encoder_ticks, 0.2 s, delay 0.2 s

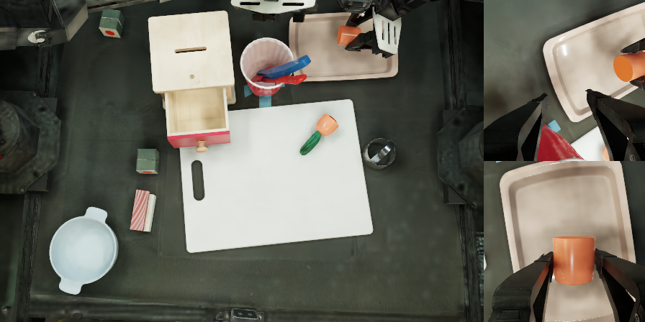R joints -54 3 42 44 34 -87, 233 -196 52, 1 49 -87, 100 -2 0, 38. L joints 25 32 -16 -1 48 -55, 245 -70 99, 17 -39 -91, -21 -91 35, 37. Camera -195 8 864, 20 0 -98, 3 -100 0
1429,2082,2525,2544,2434,1063,38,2331,2412,1860,2032,2596,1426,37

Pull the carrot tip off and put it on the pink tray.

1443,2085,2540,2550,2409,1075,0,2349,2457,1823,2004,2599,1435,36
